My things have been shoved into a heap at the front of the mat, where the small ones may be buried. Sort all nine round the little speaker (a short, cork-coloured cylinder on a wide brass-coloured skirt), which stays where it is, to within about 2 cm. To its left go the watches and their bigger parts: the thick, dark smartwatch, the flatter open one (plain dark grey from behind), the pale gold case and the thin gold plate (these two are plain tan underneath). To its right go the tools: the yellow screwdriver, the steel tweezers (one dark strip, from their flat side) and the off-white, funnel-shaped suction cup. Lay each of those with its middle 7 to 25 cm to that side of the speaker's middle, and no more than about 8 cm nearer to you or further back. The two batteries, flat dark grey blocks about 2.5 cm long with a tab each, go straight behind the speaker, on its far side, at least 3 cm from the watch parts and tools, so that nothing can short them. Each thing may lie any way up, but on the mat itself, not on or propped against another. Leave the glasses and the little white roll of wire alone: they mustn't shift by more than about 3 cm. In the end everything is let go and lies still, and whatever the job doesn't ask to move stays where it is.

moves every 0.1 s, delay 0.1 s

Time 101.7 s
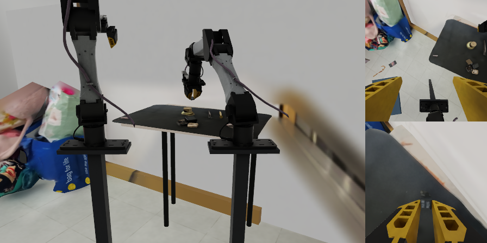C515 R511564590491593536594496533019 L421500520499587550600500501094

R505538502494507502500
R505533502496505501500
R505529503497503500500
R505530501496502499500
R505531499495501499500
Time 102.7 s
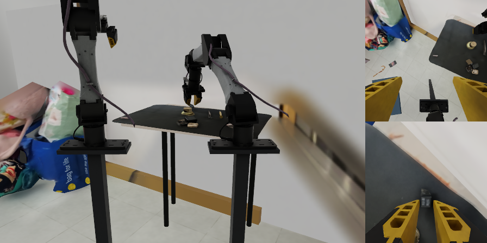C515 R511571591491594534597500526029 L421500520499587550600500501094

R500522499497501499500
R501522498497500499500
R501523498497500499500
R501523497496500499500
R501523497496500499500
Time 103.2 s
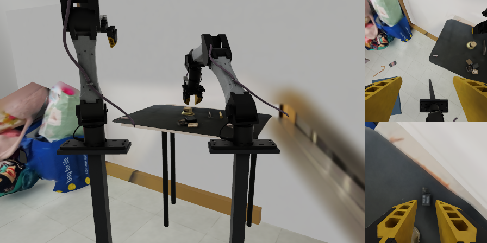C515 R511571591491593534597500525033 L421500520499587550600500501094

R501521497496500499500
R501515498
R500506499
hold
hold
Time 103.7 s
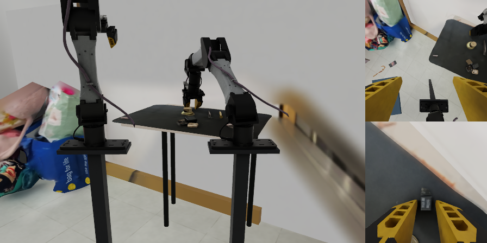C515 R511577590492595531597500525033 L421500520499587550600500501094

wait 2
R500489500502500500500 L513508500499504501500
R500479500 L526516501498508502500
R501477499503500500500 L524516500498507503500
R501463500505500501500 L525516499498506503491
R502450500506500501500 L527517499498506504491
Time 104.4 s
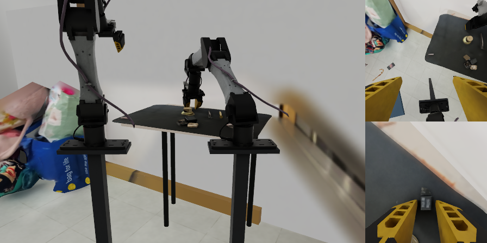C515 R511577590492595531597500525033 L428505520503588547600501491092

R502437499508500502500 L533521498497508504495
R501440502509500502500 L522516498498505503500
R508443495508500501500 L521516499498504503494
R517450485504500500500 L525517500498506504494
R524455477 L533521499497508504500
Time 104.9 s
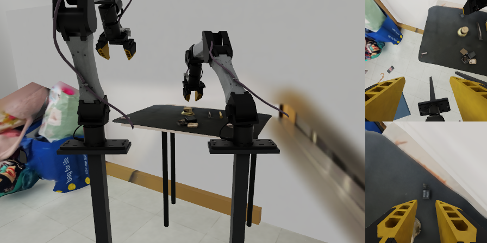C515 R512565589491594534597500525033 L441512521506590543597504478081

R522462483 L522517500497505503500
R525468481502500499500 L522520501496505503494
R527473476501499498500 L526523503495506504495
R531475471500498498500 L534528502494509505500
R525474480502498499500 L523522501495506504500
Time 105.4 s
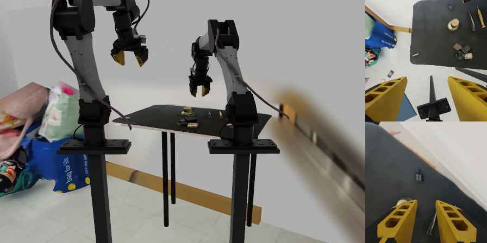C515 R521559580493595531597499523033 L454518521509592539593507464075

R525472481503498499500 L523522501496506504494
R526473477503498499500 L526522502496507504494
R529474471502498498500 L534527502495510504500
R523475480503498499500 L524523501495507504500
R523475480503498498500 L524523500496507504494
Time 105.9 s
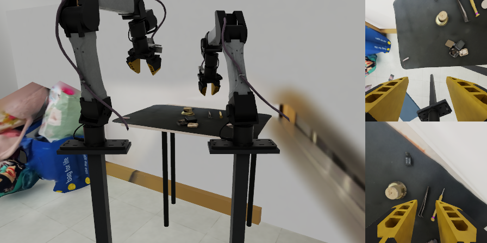C515 R531555570495596529597498523033 L466526521510594532587508451069

R525478475502498498500 L527523501496508504494
R530479470501498498500 L534527501495510505500
R525479478 L524522501496508504500
R524479477501498498500 L525519502497508503494
R525481472500497498500 L529517504498510503494
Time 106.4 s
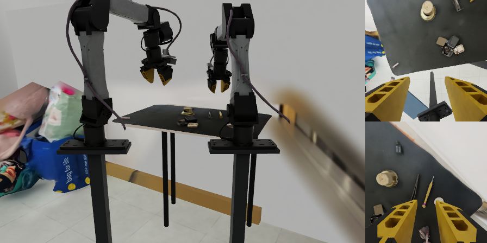C515 R541551562498596528597496522033 L477536521509597524580507440062

R529481466499498498500 L537522504497513503500
R523481475501498498500 L530515505499510502500
R522481475501498498500 L529514505499511501500
R523483472500497497500 L532515505499512501500
R529484466499498497500 L538522505498514501500
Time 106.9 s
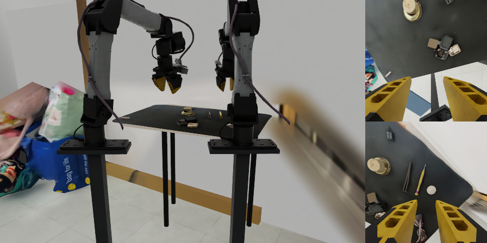C515 R550547553500597526597494522033 L488544521507598518571508430058

R523484475501498497500 L529518503498512501500
R523484475501497497500 L529519503498512500500
R522485473500497497500 L530517504499512499500
R524486471499498496500 L532519503498513499500
R521485475500498496500 L528519501497512500500
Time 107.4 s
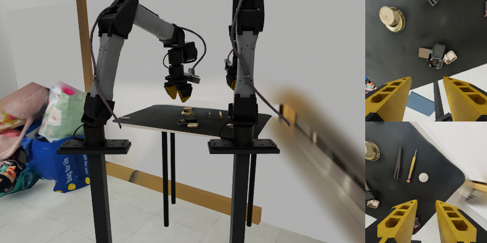C515 R560544543502597523597492522033 L498554522506599514561508421058

R514488481501497497500 L522512502498509499500
R512490482500497497500 L520509502498508499500
R511491483500498498500 L519507502498507499500
R511490484 L518508501498507500500
R510490485500499498500 L515509499497506500500
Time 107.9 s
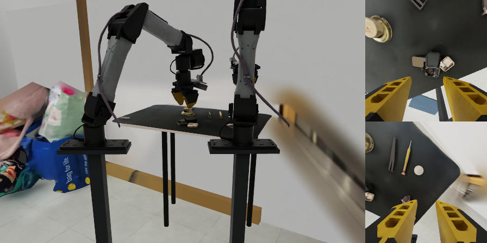C515 R566543538504597522597491523033 L504559523506599511553506415058

R508491486500498497500 L513508499497506500500
R508491486500498497500 L513507499497505500500
R508491486 L513506498497505500500
R508491486 L513507497497505501500
R506492488 L510505498497504500500
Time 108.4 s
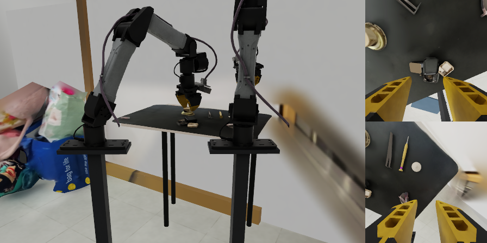C515 R568542536505598522597490523033 L507562524505600509549505413058

R504492489 L508503498498503500500
R502493490 L506501498498503499500
R502493491 L506501499
R502493491 L506501499
R502493492 L506501499
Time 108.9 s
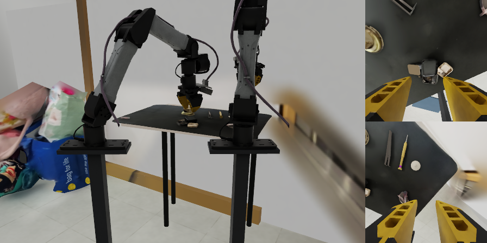C515 R569541535505598521597490524033 L508563523505600507547504412058

R502494494 L504501498
R502497496 L503501498
R501500497 L502501498
hold
hold
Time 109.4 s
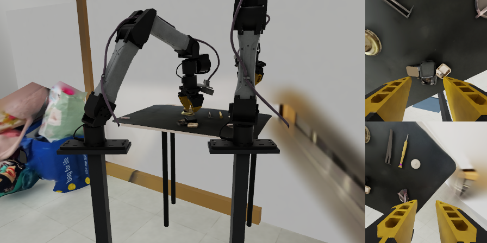C515 R569540533505597522596489525033 L510563523506600506546503411058

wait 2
L499506500499500502500
L497512499498501503500
L497518498497502504500
L496518498497503504500
L497513498498502503500
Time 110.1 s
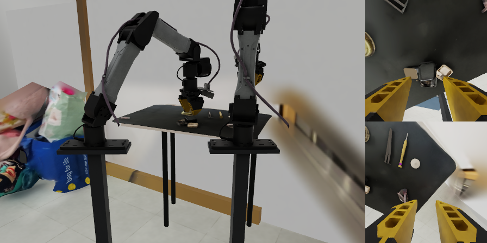C515 R570540533506597522596489524033 L509567523503600503545502411058

L498510499499501502500
L498509500499500502500
L498511499
L498511500499500502500
L498510500
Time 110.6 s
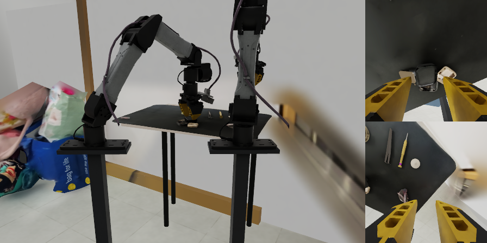C515 R570540533506597522596489524033 L509571522500600500544500410058

L499510500500500502500
L499508500
L499507500
L499503502
L499502502
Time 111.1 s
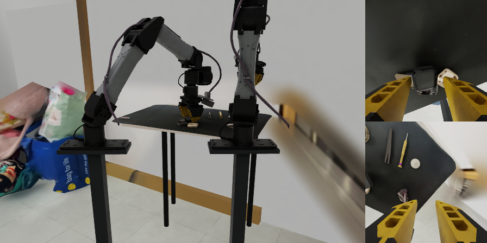C515 R570540533506597522596489524033 L509574521498600499543500410058

L499502502
L499502502
L499502502
L498502501
L498502501
L498502500
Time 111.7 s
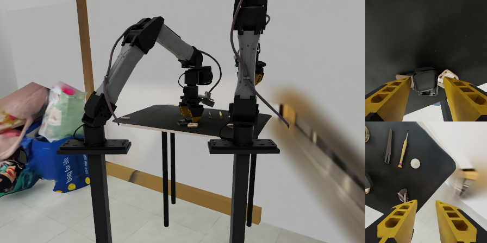C515 R570540533506597522596489524033 L509574522499600500543500410058

L498502500
L498501500
L498501499
L498501499
L498501499499500500495
L498502499499500500495
L498502499499500500492
L499501499499500500492
L499496500500500499492
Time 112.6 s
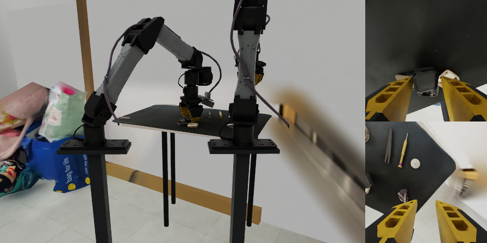C515 R570540533506597522596489524033 L509574522498600500543500410049

L500492500501500499492
L500483500502500497492
L500475501504500496492
L501467501505500494495
L502460502506500492495
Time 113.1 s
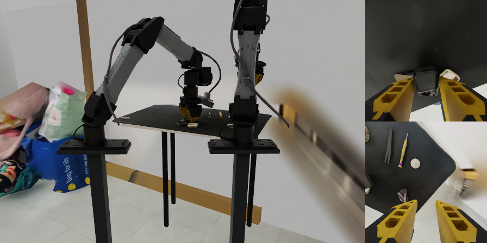C515 R570540533506597522596489524033 L508574521498600499543500410041

L503462503506500493506
L503470502505500494500
L501479502504500496500
L500482501503500497500
L501481502503500496500
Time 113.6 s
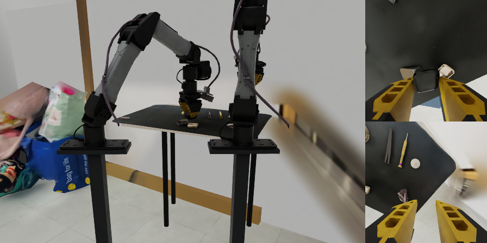C515 R570540533506597522596489524033 L508569521501600502543502410041

L502481502503500496500
L502483501503500497500
L501489501
L500496500
hold
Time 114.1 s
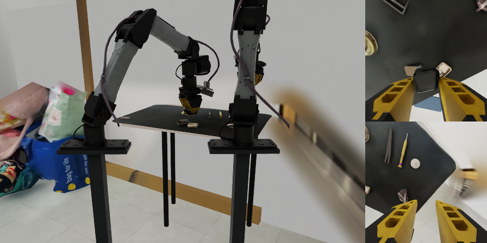C515 R570540533506597522596489524033 L509564522505600506543503410041

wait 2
L492497509500496499500
L485494518500492499500
L478492527501488498500
L472490536502485498500
L476489535502485497500
L478489536502485497500
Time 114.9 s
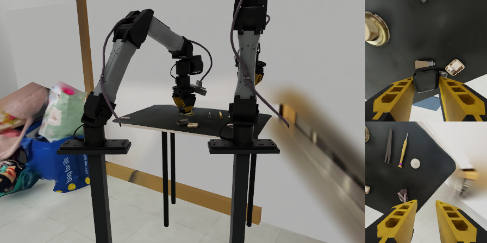C515 R570540533506597522596489524033 L501564529504600505552503415041

L478490538502484497500
L478494537502484498500
L476499537500484499500
L475505536499483500500
L475510536498484500500
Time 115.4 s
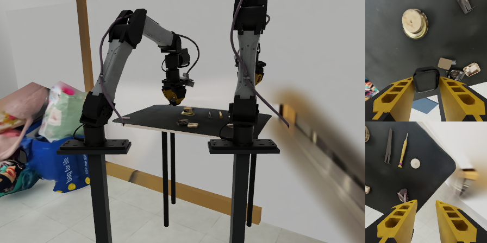C515 R570540533506597522596489524033 L491558542505599510568504426041

L474517536497483501500
L473520536496483501500
L476521534496484501500
L481527525495486502500
L488530518495488502500
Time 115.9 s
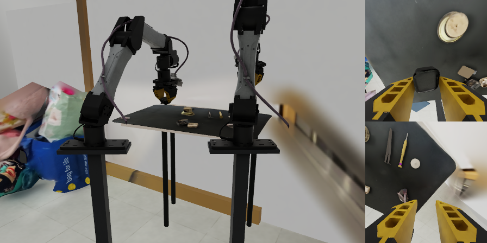C515 R570540533506597522596489524033 L481561555503600509581503441041

L493532512494490502500
L494530510495491502500
L494524509496492501500
L495521507497494501500
L496520507497496501500
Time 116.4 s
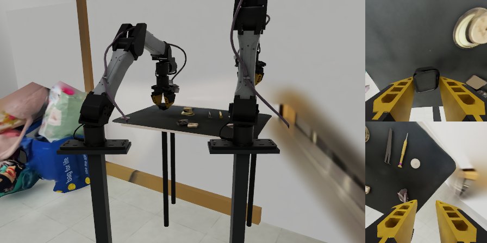C515 R570540533506597522596489524033 L479567557501600504586501448041

L497521505497497501500
L497523505497497501500
L496520504497497501500
L496518504497497501500
L499517503497497501516
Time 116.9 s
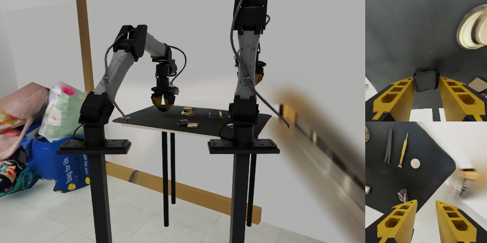C515 R570540533506597522596489524033 L479569557500600502586501449041

L502517502498497501516
L502516503498497501509
L502516502498497501500
L501516502498498500500
L501516503498498500500
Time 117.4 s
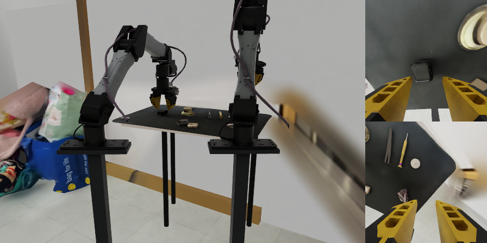C515 R570540533506597522596489524033 L479570557500600502587501450056

L501516502
L501516502
L501514502
L501509502
L502506501
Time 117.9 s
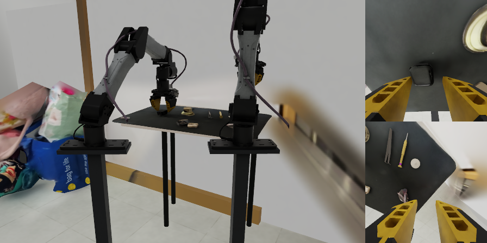C515 R570540533506597522596489524033 L478572558499600502587502451056

L501506500
L501506499
L501505499
L500505498
L500505498
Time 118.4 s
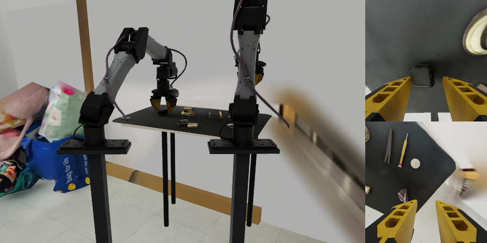C515 R570540533506597522596489524033 L479572558499600502587502452056

L500505497
L500504497
L499499497
L499490500
L499489500
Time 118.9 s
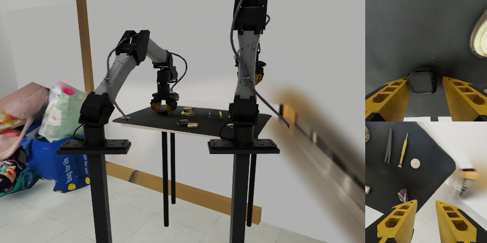C515 R570540533506597522596489524033 L479577558499600499588500452056

L499489501
L499490501
L500489501
L500477501504500499500
L500466502506500498500
L502455500508496497500
L503451496508492496500
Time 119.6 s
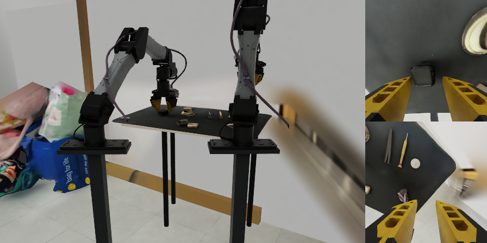C515 R570540533506597522596489524033 L479571558501600503588501452056

L509463484506484496500
L514475474503478496500
L520490465500474496500
L525497463499473496500
L524500463499471496500
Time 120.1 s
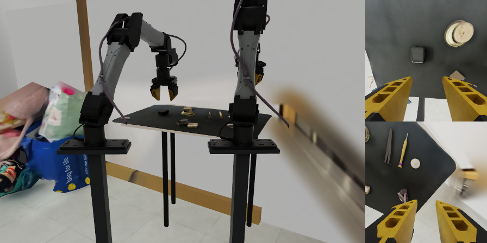C515 R570540533506597522596489524033 L482558549504600509595499470056

L523499464499470495500
L523498465499470495500
L523497464499470495500
L523498464498469495495
L522499465498470495495
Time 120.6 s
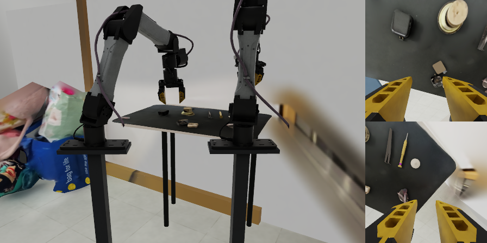C515 R570540533506597522596489524033 L491558533506599509600494502055

L516499477499477496500
L514502480498479497500
L513505482498480498500
L513506481498482498500
L511505485499485499500
